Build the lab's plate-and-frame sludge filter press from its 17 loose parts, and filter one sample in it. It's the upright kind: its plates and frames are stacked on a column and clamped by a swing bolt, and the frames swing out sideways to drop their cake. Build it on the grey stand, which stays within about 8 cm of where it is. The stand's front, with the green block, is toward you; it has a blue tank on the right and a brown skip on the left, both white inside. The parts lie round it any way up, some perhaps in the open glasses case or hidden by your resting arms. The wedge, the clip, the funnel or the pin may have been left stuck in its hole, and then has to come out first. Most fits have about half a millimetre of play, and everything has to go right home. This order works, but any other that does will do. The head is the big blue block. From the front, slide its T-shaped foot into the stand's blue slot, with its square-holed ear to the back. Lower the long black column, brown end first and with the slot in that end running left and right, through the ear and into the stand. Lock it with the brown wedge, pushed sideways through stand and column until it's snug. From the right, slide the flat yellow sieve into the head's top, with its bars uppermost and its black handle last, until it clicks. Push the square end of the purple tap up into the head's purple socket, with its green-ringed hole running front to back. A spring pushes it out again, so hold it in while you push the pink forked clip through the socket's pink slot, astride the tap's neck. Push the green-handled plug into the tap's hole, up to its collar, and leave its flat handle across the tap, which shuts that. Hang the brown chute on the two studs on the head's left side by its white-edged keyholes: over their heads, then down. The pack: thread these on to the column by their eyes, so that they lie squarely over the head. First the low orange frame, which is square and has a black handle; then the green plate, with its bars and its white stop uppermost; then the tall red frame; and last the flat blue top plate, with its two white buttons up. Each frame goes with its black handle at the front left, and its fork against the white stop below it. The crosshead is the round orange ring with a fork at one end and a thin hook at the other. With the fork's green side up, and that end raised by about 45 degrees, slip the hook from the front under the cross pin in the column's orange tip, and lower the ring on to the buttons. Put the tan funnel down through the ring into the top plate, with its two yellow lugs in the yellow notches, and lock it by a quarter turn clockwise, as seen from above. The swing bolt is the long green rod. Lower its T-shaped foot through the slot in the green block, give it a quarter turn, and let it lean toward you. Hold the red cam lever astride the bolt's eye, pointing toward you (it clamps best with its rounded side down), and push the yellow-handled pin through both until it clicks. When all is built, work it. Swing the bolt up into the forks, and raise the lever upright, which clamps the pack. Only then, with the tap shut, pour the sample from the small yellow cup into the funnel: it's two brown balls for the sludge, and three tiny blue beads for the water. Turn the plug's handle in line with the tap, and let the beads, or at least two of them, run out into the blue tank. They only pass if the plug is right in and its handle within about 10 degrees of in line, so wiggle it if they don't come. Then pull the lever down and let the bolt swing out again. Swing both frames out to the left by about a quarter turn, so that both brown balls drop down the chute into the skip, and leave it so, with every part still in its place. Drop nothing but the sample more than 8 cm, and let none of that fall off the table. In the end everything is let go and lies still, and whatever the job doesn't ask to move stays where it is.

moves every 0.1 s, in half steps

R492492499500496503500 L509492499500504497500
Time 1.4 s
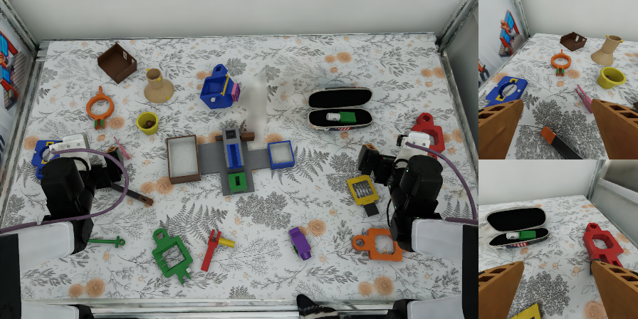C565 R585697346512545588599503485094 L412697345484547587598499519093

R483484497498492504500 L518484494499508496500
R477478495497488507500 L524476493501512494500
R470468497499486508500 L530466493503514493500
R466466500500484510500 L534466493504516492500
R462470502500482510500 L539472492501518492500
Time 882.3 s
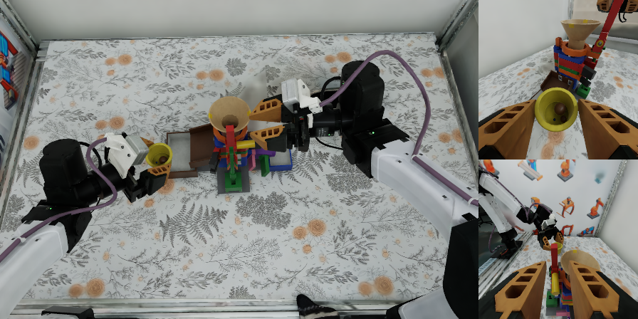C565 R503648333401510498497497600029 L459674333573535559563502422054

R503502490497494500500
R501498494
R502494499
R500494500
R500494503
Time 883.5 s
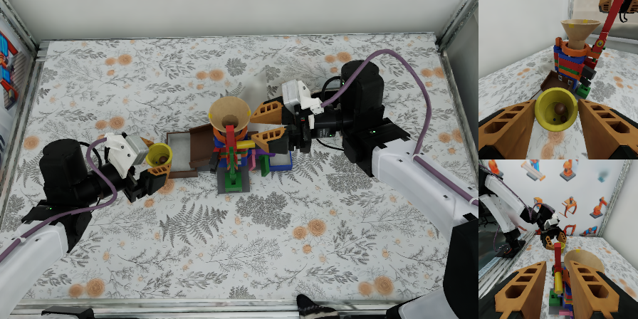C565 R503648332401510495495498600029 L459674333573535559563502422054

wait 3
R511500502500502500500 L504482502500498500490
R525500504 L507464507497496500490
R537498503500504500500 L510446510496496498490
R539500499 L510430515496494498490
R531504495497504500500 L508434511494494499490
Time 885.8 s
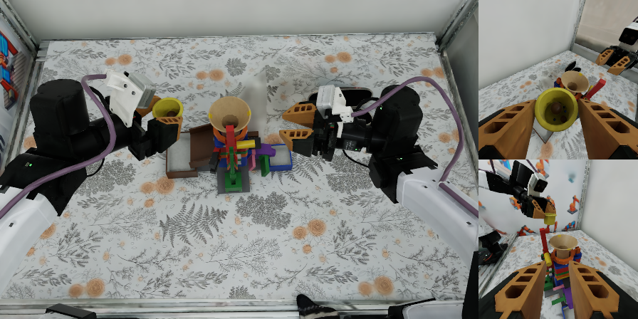C565 R517650336403510522522500597029 L469644341569539560569490428054

R527526527496542501500 L530480528469476495490
R535530532496550501500 L537480535465472493490
R539534534494556502500 L546482536461468494490
R542532539494560502500 L543488536458466493490
R533522533497546502500 L537496530457464491490
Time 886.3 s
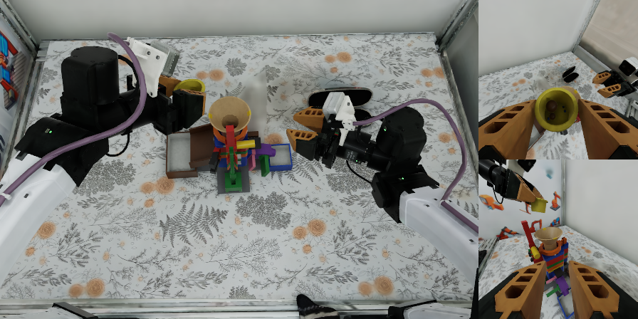C565 R523655339412512546547504588029 L480637347565547560575473440054

R522514524500532503500 L532504524457462491490
R513508515501520502500 L529510516455462493490
R509508509501514502500 L528510512457464494490
R506510505501510502500 L526512509458464493490
R504510502501508502500 L523516505458464493490
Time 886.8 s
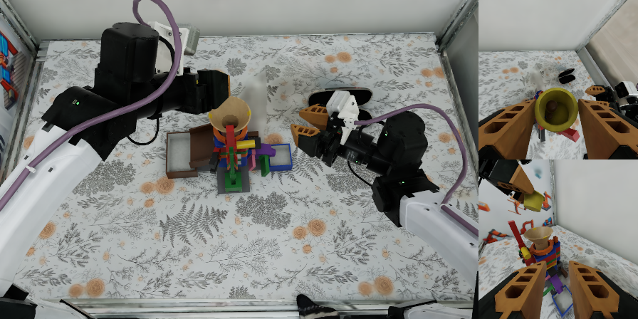C565 R525656342416512553554504584029 L488636350559555558581457459054

R501508502501506502500 L521520502457464494490
L521520502459464495490
L510518500469472498490
L507522495470474499490
R496502498 L504520495470474499490
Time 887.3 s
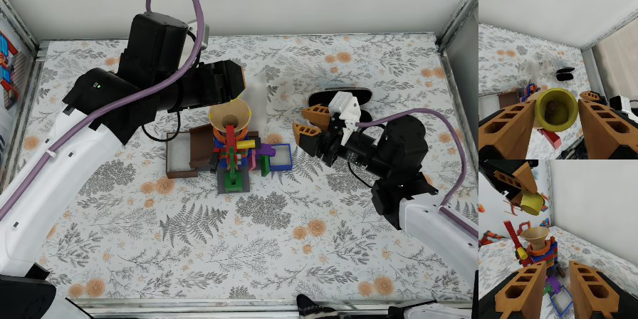C565 R526656343418511556557503582029 L493637350554565554582446483054

R496504498 L503516498477478499490
R498504497 L504518495476478500490
R499504498 L503520493473476500490
R499504498 L503516498478480501490
R499504498 L505520494476480500490
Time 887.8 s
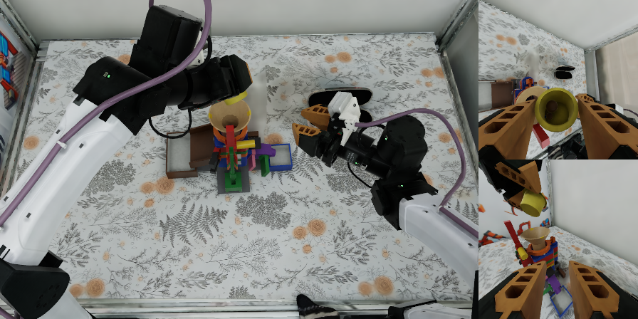C565 R526656342418511556557503582029 L496638349551570550581441498054

R499504498 L504522492473478500490
R499504498 L503518493480480502490
R500504500 L498518494485486503490
R500504500 L494518495492490506490
R500504500 L493514500495492506490
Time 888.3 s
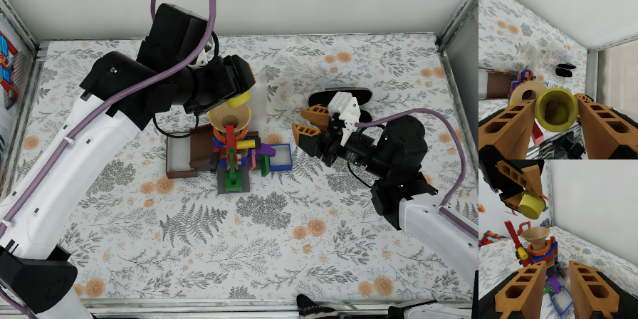C565 R526656342418511556557503582029 L497639348550573547579440509054

R500504500 L494512502496494508490
R500504500 L494512502497494507490
L496510501497496507490
L497508500
L498506501
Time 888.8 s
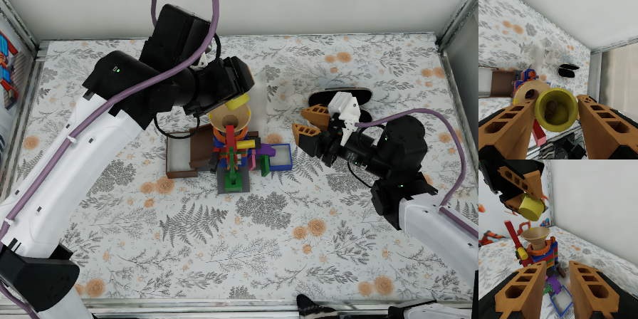C565 R526656342418511556557503582029 L496641348547575547581442512054

hold
hold
L500496500
L500496500
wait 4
L502502496492492496490
L505506494483486493490
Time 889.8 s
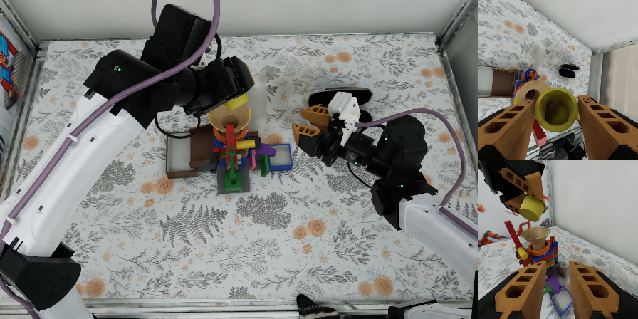C565 R526656342418511556557503582029 L496641349546575547581443513054

L507512490473478490490
L511522485465474488490
L509530479459472487490
L510532476456472487490
L505528477458480483490
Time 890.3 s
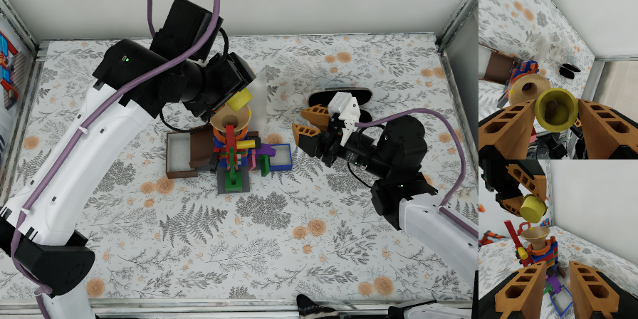C565 R526656342418511556557504582029 L497642348544580542572441537054

L504524478463490480490
L500520480467498477490
L501518484468500476490
L497522490469500478490
L499524488472502481490
